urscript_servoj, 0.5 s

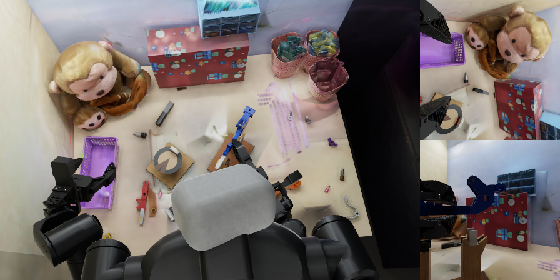R joints 31 -9 11 -113 -89 8 15, 397 -87 180, 92 39 0, 0 0 -100, 18. L joints 20 11 29 -153 -13 75 -55, 370 344 237, 77 -21 -61, -25 -97 2, 92. Camera 6 15 1266, 35 -2 -93, -10 -99 -2
servoj([0.5425, -0.1639, 0.1939, -1.9770, -1.5602, 0.1437, 0.2698]) # right
rq_move(205) # right
servoj([0.3496, 0.1836, 0.5143, -2.6706, -0.2200, 1.3113, -0.9541]) # left
rq_move(0) # left

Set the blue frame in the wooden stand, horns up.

servoj([0.4985, -0.2336, 0.2707, -1.9064, -1.5999, 0.0501, 0.3198]) # right
rq_move(255) # right
